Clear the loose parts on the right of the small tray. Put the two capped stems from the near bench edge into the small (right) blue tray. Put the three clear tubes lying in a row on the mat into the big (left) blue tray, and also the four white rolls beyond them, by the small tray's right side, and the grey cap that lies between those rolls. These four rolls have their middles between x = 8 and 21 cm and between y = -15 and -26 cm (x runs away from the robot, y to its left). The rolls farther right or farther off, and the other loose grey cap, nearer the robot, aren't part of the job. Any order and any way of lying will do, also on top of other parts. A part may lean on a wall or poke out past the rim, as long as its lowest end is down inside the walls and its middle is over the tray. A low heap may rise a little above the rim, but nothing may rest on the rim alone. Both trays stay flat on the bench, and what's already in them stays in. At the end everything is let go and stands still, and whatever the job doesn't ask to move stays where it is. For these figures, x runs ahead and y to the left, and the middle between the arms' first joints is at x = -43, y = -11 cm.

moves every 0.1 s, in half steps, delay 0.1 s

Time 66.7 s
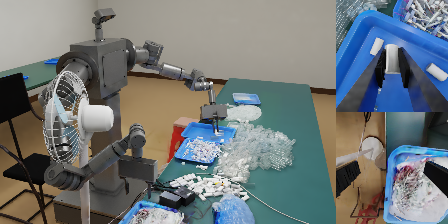C520 R469706551499600499595500469096e406673528 L579710733509589455401503487017e554638845

L478516599508498505490e482482573
L488508555505498502490e489490540
L497504520e496496512
hold
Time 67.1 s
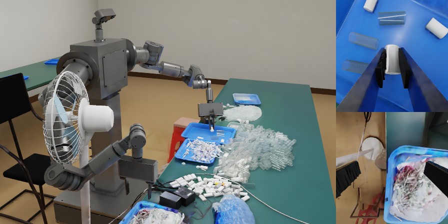C520 R469706551499600499595500469096e406673528 L575713751506591460401500486017e551635859

hold
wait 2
L500512500
L500524500
L498522501
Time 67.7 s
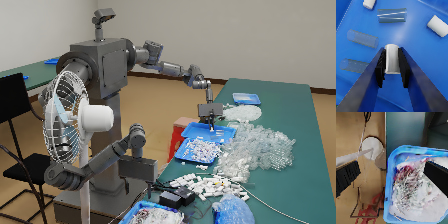C520 R469706551499600499595500469096e406673528 L575715751506591460401500485017e551635859

L498516501
L500516500
L500510500500502500514
L498502501500502500510
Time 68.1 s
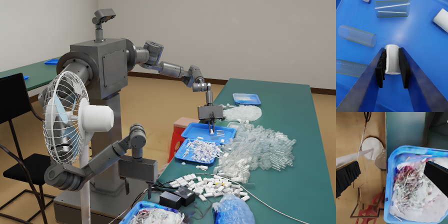C520 R469706551499600499595500469096e406673528 L575718751506591460401500486021e550637859

hold
hold
hold
hold
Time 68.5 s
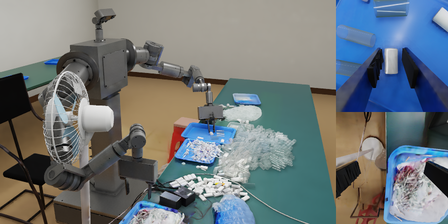C520 R469706551499600499595500469096e406673528 L575719751506591460401500486027e550636859

L500480500
L500460500
L500436494
L498420490e506490494
L495410470495486498500e506498487
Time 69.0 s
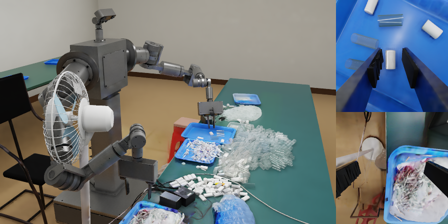C520 R469706551499600499595500469096e406673528 L574708751506592460401500486027e551634859

L489404451492472495500
L483412436488468491500
L480422422488468491500
L476430415491470493500
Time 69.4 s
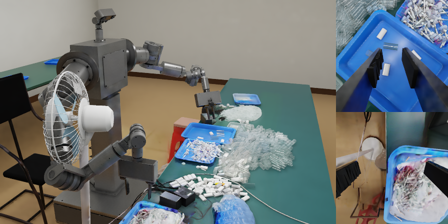C520 R469706551499600499595500469096e406673528 L572689740519588457407503465027e554634852

L474432411488470491500e516520392
L484462449492484495500e505520437
L491494486
hold
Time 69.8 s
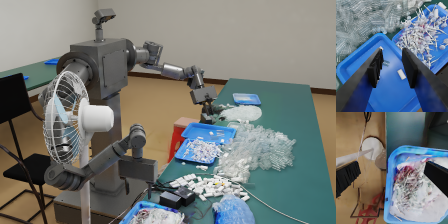C520 R469706551499600499595500469096e406673528 L568678726530584456414505449027e557636836

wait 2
L500504494e501500491
L504514475501496504500e502504471
L506528453502490506500e503508444
L505542430502484506500e499512422
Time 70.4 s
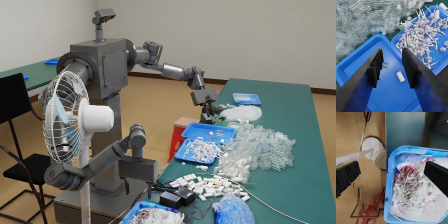C520 R469706551499600499595500469096e406673528 L569680722530585457415503447027e557636831

L502552412502482506500e494516400
L497560397501480504500e484518385
L489564387503478501500e473518372
L481564382502478499500e461518363
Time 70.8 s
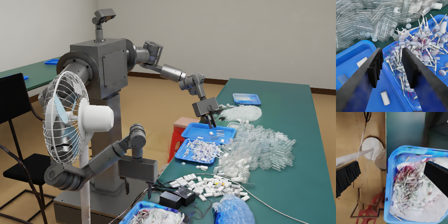C520 R469706551499600499595500469096e406673528 L570692702534587464425502434027e554640808

L470560377499476498500e445516360
L460552378498476494500e432512359
L453540381497478491500e419508364
L448524387495478487500e409504373
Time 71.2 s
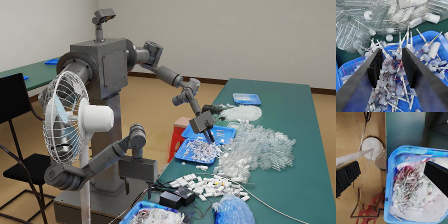C520 R469706551499600499595500469096e406673528 L564705676543585470439503421027e542643779

L442510393493480486500e403498384
L439496403490484484500e404494401
L444484416488486485500e409492418
L449478429489488487500e417492434
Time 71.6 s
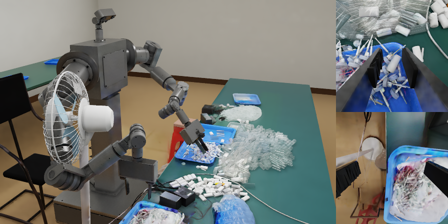C520 R469706551499600499595500469096e406673528 L553706654557577473453504412027e522642755

L454476444490490489500e428492449
L464478460491494493500e450494467
L479488478495498498500e472496482
L493496492e492498495
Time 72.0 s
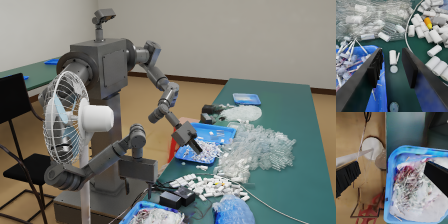C520 R469706551499600499595500469096e406673528 L545701643564571471459500409027e508641745

hold
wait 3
L500512500
L500524500
L498528501499500498500
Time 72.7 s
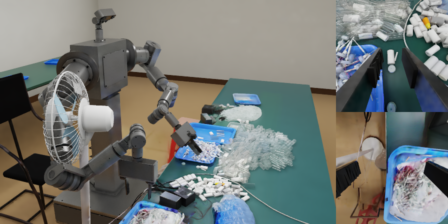C520 R469706551499600499595500469096e406673528 L544703642564571471459500409027e507641744

L498528501
L499528503
L500524500
L500524500
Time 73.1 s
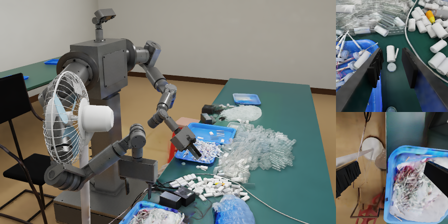C520 R469706551499600499595500469096e406673528 L544709642565570470459500409027e504644744

L498528501
L500528500
L500528500e489498493
L498528501e489498493
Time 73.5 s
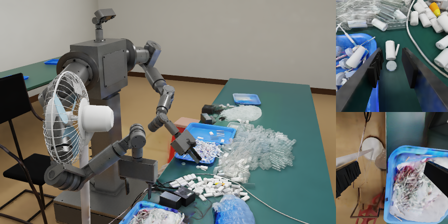C520 R469706551499600499595500469096e406673528 L544715642565570470459500409027e501646744

L503524501
L499524503
L498520501
L500518500
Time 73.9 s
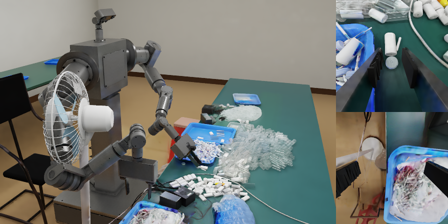C520 R469706551499600499595500469096e406673528 L544720642565570470459500409027e498647743

L498512501
L498508501
L500504500502500499483
L500502500502500499483
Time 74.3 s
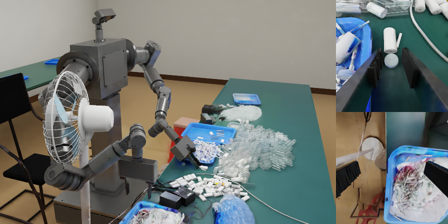C520 R469706551499600499595500469096e406673528 L544722642565570471459500409023e496647743

L498500501500500500492e508494499
L500500500500500500492e511494500
L502500499499500498491
L500480500
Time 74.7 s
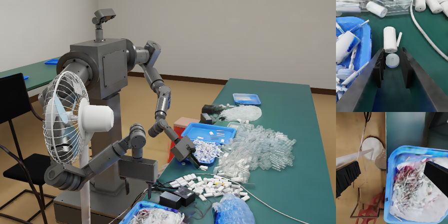C520 R469706551499600499595500469096e406673528 L544722642565570471459500409019e497646742

L500460500
L504436505
L504420511
L508412527504514505490
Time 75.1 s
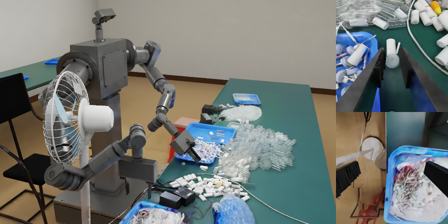C520 R469706551499600499595500469096e406673528 L544711643565570471459500409019e506642745

L509408543509530507490
L519414565511532507490
L520426578512532509490
L520434584512532509490
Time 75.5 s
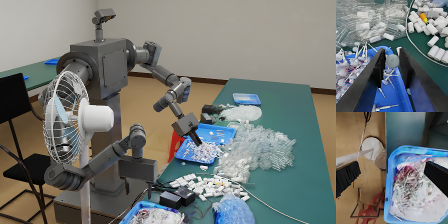C520 R469706551499600499595500469096e406673528 L546692654554576463440504420019e530634758

L520438591511530507490
L513470553508516504490
L505500515
L498506505
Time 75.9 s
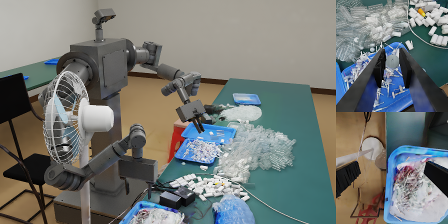C520 R469706551499600499595500469096e406673528 L549681667544580459427505431019e545628772

L497506503
L498508505
L496508506
L499504503
hold
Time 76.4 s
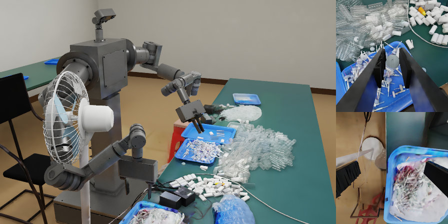C520 R469706551499600499595500469096e406673528 L549682667544580460427506431019e545628772

hold
hold
L502504506e502502506
L511516519504504501490e512506521
L522530539510510503490e521510541
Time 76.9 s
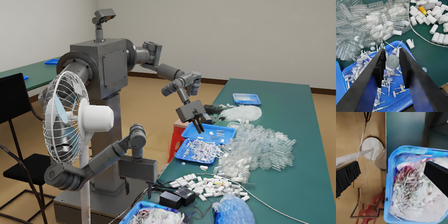C520 R469706551499600499595500469096e406673528 L549683669544581460427506432018e546628774

L532542559512516504490e531514561
L540552575515518505490e535516579
L542558591515520507490e535516591
L539558603514524510490e534516605
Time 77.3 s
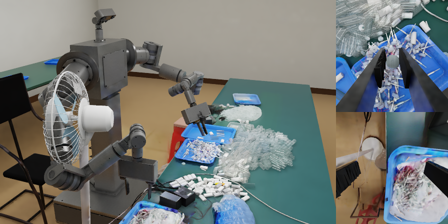C520 R469706551499600499595500469096e406673528 L556693682536586463418510443018e552631788

L537558614514526510490e529514615
L531556621512526509490e522512620
L523550623510524509490e513510623
L516544622507524508490e506508621
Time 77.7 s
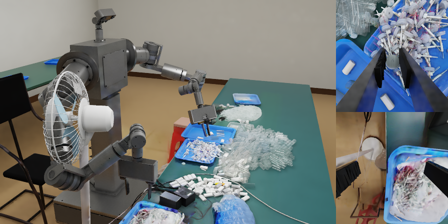C520 R469706551499600499595500469096e406673528 L563705707521591466407508463018e558634813

L510538616505524507490e497504620
L504530611503522508490e491500612
L497522599500518506490e486496603
L496516584499514504490e484496586
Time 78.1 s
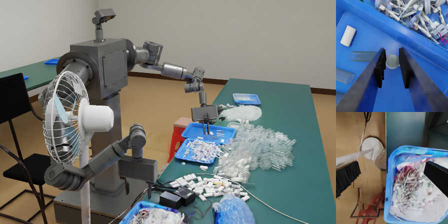C520 R469706551499600499595500469096e406673528 L564712732510593465402503481018e557635838

L495512568499512504490e483496570
L497508550499510503490e487496552
L498504529e492496531
L500502511e497498510
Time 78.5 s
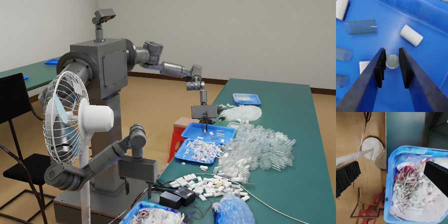C520 R469706551499600499595500469096e406673528 L563715745504593464401501490018e554634852

hold
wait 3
L500512500
L500524500
L498522501
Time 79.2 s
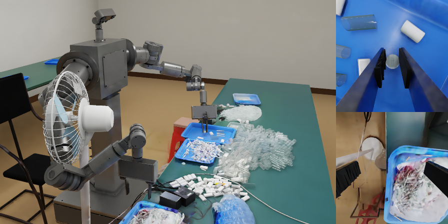C520 R469706551499600499595500469096e406673528 L563716745504593464401501490018e554634853

L498516501
L500516500
L500510500500500500514e492516501
L498502501500500500510e494514502
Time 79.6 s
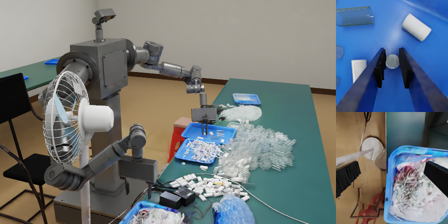C520 R469706551499600499595500469096e406673528 L563720745504593464401501490022e553636852

hold
hold
hold
hold
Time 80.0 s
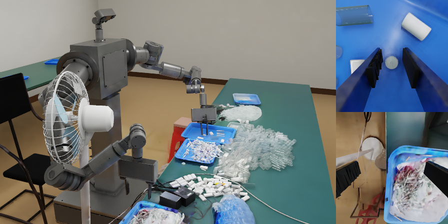C520 R469706551499600499595500469096e406673528 L562720745504593464401501490029e553637853

L500480500
L500460500
L502436493500500500527
L500418487500500500527
L502450489498500501506e503496497
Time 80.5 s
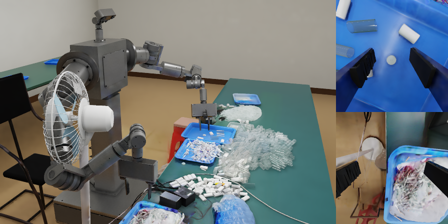C520 R469706551499600499595500469096e406673528 L562710745504593464401500490052e554634853

L503490497e496510501
hold
hold
hold
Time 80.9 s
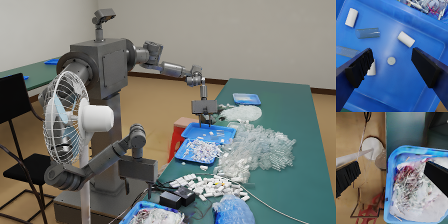C520 R469706551499600499595500469096e406673528 L562706744503593464401500490055e554634851

L502500493e501502496
L509500471497504499500e505506479
L516502443493506498500e508510459
L521502418491508499500e511514436
L521502394491512499500e512516415
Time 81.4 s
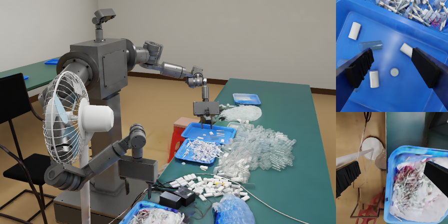C520 R469706551499600499595500469096e406673528 L565706735503592460400500493055e555635845

L518500374489512500500e508518399
L513498359485512501500e500522389
L505496349484512502500e491522382
L495496344484512502500e484520374
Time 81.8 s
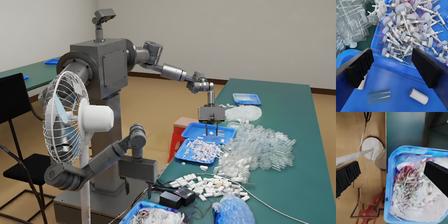C520 R469706551499600499595500469096e406673528 L570706706499587451400500502055e556639823

L483496342483514500500e473518372
L474496346484512502500e465516372
L464498354484510504500e455514376
L455498365485510501500e448510385
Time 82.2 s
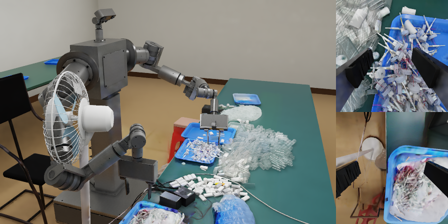C520 R469706551499600499595500469096e406673528 L566705672493580441401500511055e550643796

L450500380488508502500e445506396
L447504396489508504500e445504407
L448504415490506502500e449502425
L455504433494504500500e456500442
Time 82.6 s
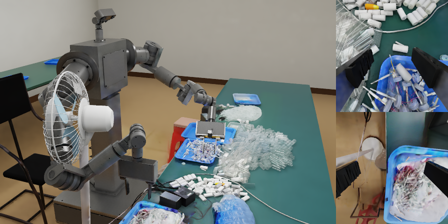C520 R469706551499600499595500469096e406673528 L556706647489574434402500517056e539645774

L466504453496504501500e465498455
L480502473e480500475
L492500490e494500494
hold
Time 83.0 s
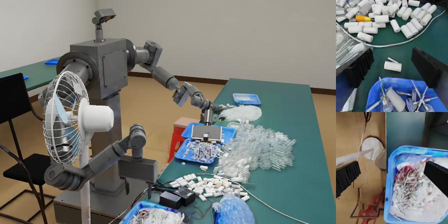C520 R469706551499600499595500469096e406673528 L551706639487572432402500519056e532645766

hold
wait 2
L500512500
L500524500
L498528501
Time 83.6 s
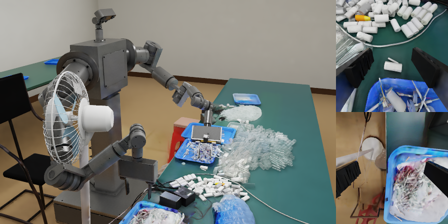C520 R469706551499600499595500469096e406673528 L551708638487572432402500519056e531645765

L498528501
L498516501
L500516500
L500524500
